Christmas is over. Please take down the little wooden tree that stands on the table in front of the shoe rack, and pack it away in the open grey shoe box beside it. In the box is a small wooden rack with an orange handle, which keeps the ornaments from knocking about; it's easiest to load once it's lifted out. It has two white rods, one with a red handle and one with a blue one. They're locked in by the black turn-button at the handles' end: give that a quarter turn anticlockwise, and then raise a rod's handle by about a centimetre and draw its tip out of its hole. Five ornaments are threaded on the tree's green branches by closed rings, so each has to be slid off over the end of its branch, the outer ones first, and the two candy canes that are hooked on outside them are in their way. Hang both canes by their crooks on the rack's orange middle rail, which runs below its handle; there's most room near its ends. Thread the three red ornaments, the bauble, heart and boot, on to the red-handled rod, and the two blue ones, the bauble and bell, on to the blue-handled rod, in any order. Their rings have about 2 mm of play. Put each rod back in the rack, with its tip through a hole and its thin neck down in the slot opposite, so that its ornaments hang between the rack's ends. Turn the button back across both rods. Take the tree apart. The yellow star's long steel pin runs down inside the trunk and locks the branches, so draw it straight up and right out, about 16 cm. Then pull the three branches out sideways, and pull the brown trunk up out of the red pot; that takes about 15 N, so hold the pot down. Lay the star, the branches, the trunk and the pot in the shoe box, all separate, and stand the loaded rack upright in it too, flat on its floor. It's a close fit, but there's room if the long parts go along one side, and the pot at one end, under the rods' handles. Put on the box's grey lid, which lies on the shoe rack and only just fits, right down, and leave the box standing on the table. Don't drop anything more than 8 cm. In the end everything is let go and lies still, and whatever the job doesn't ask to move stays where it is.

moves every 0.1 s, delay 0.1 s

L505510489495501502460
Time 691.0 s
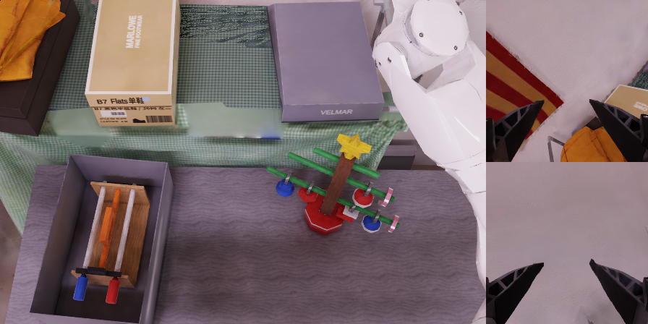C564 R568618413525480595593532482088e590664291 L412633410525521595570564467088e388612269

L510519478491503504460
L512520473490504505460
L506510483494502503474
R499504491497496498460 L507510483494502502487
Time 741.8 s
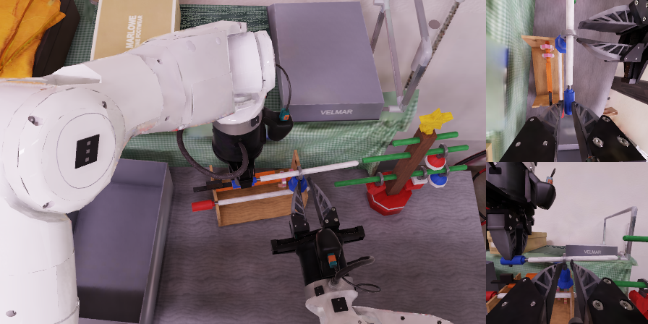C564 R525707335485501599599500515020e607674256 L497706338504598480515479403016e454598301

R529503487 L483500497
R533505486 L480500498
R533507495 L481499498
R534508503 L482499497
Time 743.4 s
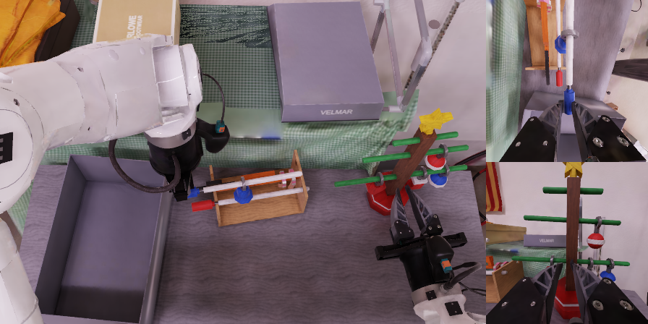C564 R569715337484501599599501516020e618651244 L473706333503598480516479403016e439593296

R538506509 L482500498500499500490
R526503506 L488499499
R521503505 L495499500
R520503505
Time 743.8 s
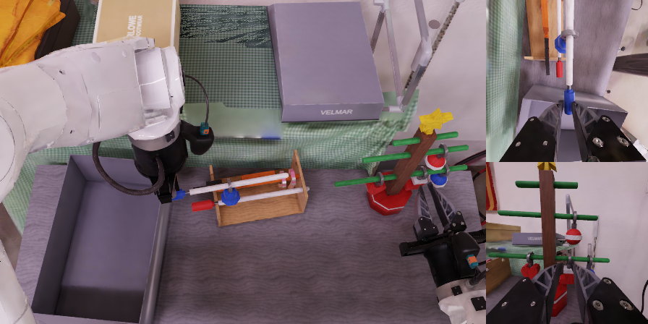C564 R580717339484501599599501516020e618649243 L468707333503598479517479404016e437592295

R521503505
R517502505
R513501504
R511501503
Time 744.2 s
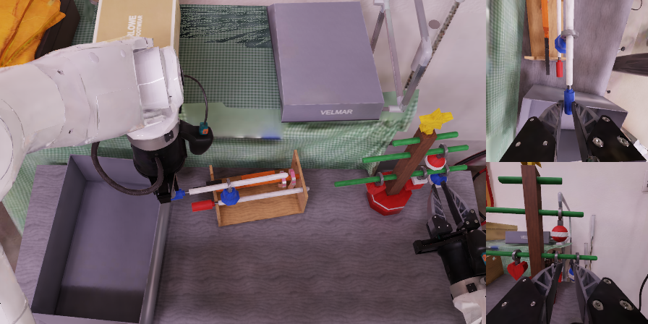C564 R586719340484501599599500516020e618648243 L468706333503598479516479404016e436592295

R510500503
R510500503
R510500503
R510501503
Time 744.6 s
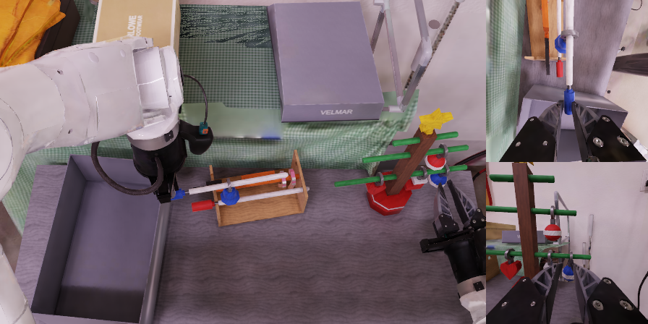C564 R589719341484501599599500516020e618648243 L468706333503598480516479404016e436592295

R507500502
R503499501
R501499501
R502499501
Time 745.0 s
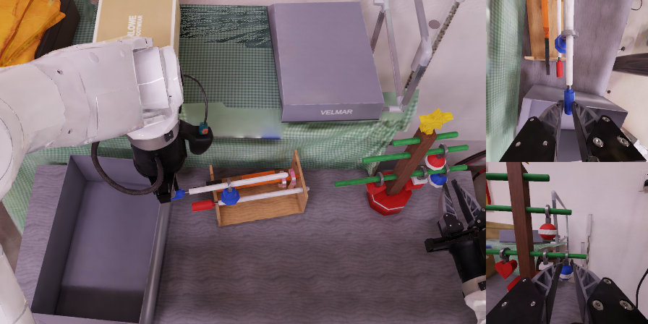C564 R590719341485501599599500515020e618649243 L468706333503598480516479404016e436592295

R501499501
R501499501
R501499501
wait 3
R499501508
R498503516500501500500
R496502518
R495501516
R497500511
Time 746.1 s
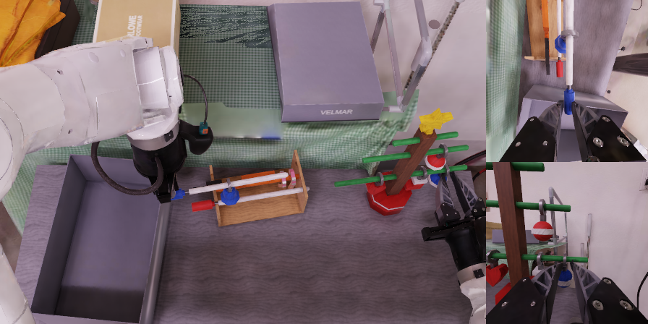C564 R590720347486501599599500514020e618651245 L468706333503598480516479404016e436592295

R498500508
R499501504500500500480
R498500501500500500480
R499501500500500500491
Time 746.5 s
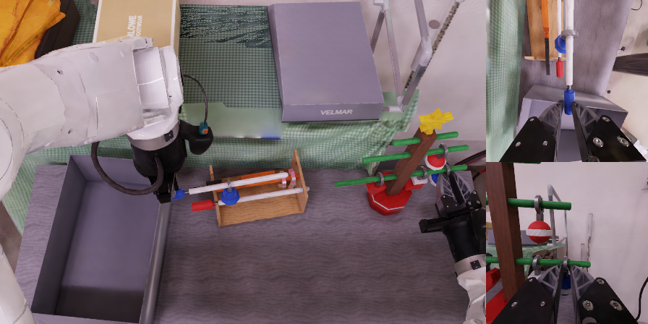C564 R590720349486500599599500514009e618652246 L468706333503598480516479404016e436592295

R499501500500500500492
R498501500500500500492
R498501499
R499501499
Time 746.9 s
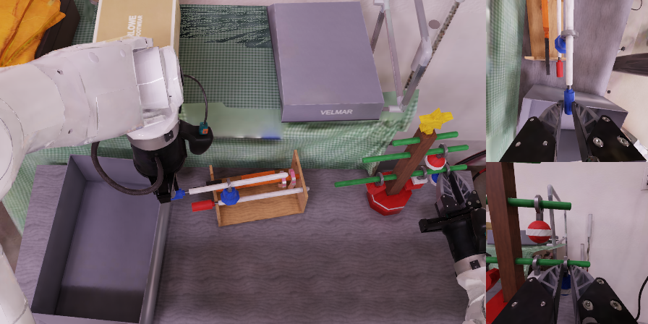C564 R590720350486500599599499514009e617652246 L468706333503598480516479404016e436592295

R506500501
R513500502
R523500504
R528501505
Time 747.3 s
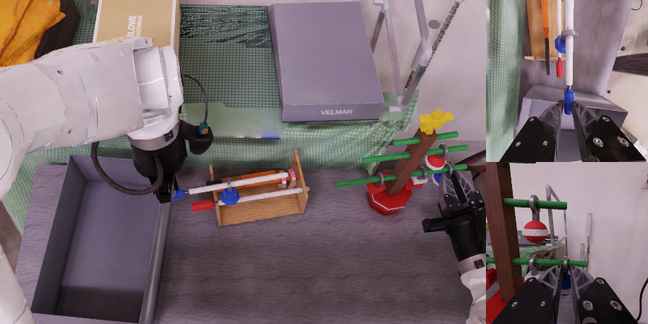C564 R593720350485501599599501515009e618652246 L468706333503598480516479404016e436592295

R529501505
R529501504
R521500487
R513498471
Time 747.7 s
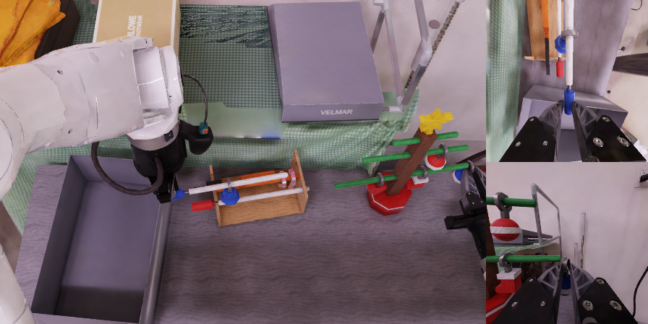C564 R603719350486499599599500514009e618651244 L468706333503598480516479404016e436592295

R506503468498500500492
R504501479
R488496486
R473494487e500498493
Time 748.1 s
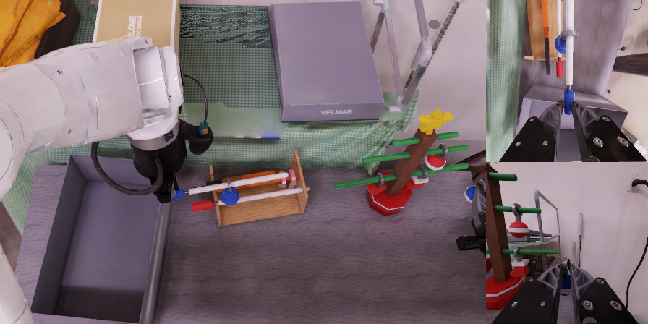C564 R603720340486502599599499514009e618648240 L468706333503598480516479404016e436592295

R469494489
R469495492
R466494493
R463493493
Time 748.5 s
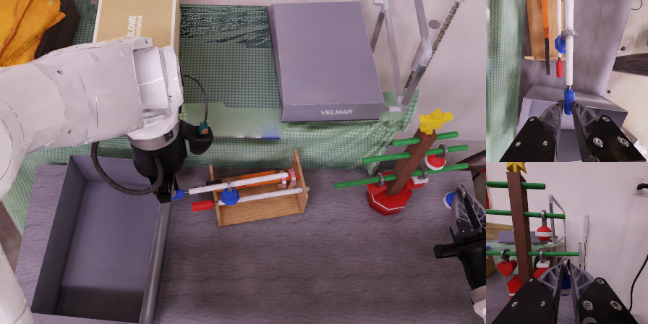C564 R590717337486501599599499514009e619647238 L468706333503598480516479404016e436592295

R477496496
R477496496
R470494495
R462493493
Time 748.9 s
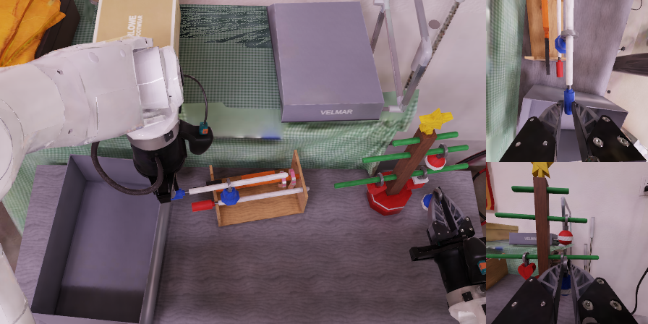C564 R579715336486501599599499514009e618649238 L468706333503598480516479404016e436592295

R477495496
R477495496
R471494495
R462492493
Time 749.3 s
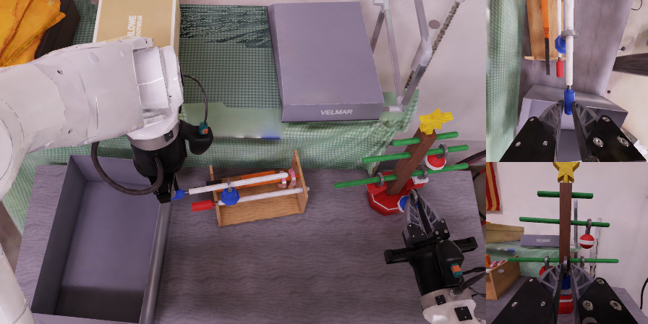C564 R567713334486501599599499514009e618652237 L468706333503598480516479404016e436592295

R477495495
R477495495
R471495494
R463493493
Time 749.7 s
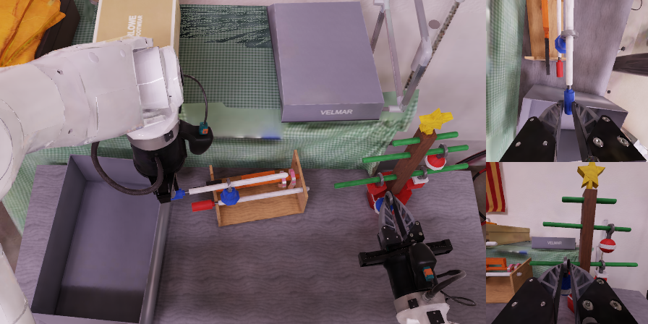C564 R556711332486501599599499514009e616658236 L468706333503598480516479404016e436592295

R477495496
R477495496
R471494495
R463492493
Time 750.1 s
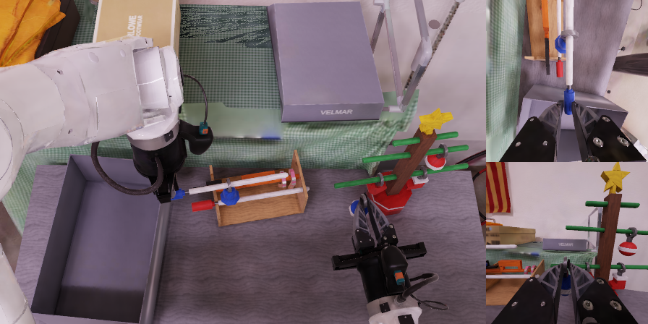C564 R545710331486502599599499514009e613666234 L468706333503598480516479404016e436592295

R477494496
R478495504
R473496510
R470495511
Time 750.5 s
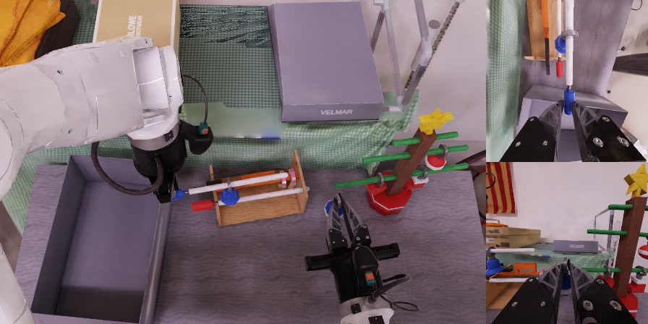C564 R535708332486502599599500514009e608675233 L468706333503598480516479404016e436592295

R477497513
R484499515501499500492
R488499514
R491500511
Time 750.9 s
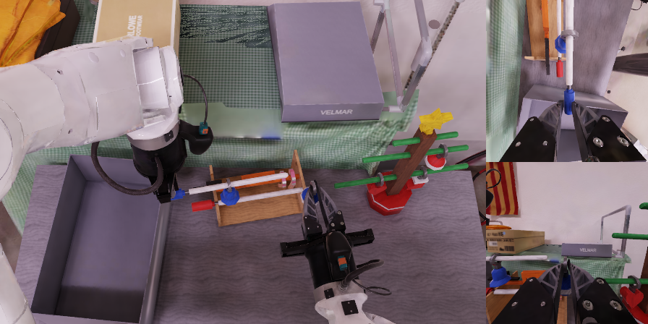C564 R527707338485501599599500515009e603684235 L468706333503598480516479404016e436592295

R493500508
R494501507
R495501506
R495501506
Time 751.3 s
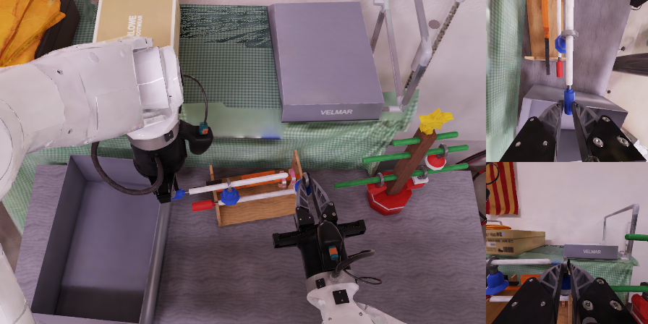C564 R525707341485501599599500515009e600687237 L468706333503598480516479404016e436592295

R495501506
R495500505
R497500503
hold
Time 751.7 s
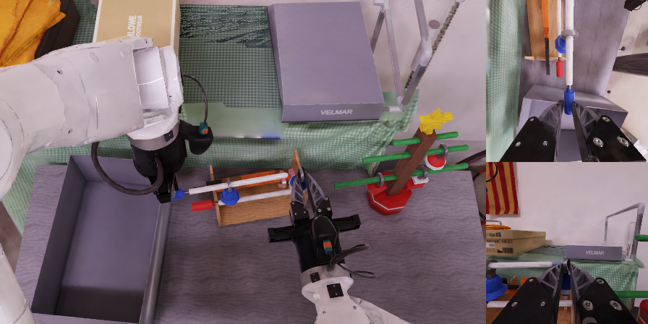C564 R523707343485501599599500515009e599689238 L468706333503598480516479404016e436592295

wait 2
L503499500
L506498500
L508498500
L508498501
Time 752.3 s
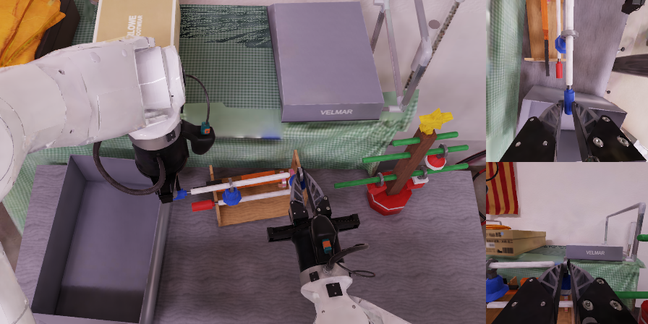C564 R523707343485501599599500515009e599689238 L469706333504598479516479404016e437592295

L508499501
L508500501
L508501500
L508501501
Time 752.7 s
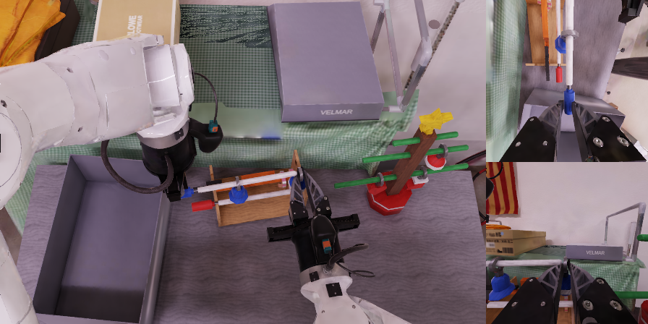C564 R523707343485501599599500515009e599689238 L472705333504598480516479404016e439592295

L508501501
L509500501
L509500501
L508501501
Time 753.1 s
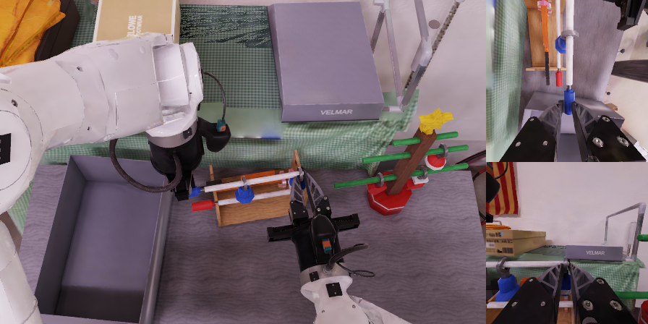C564 R523707343485501599599500515009e599689238 L475705334503598480516480403016e440592296

L505501501
L503501500
hold
hold
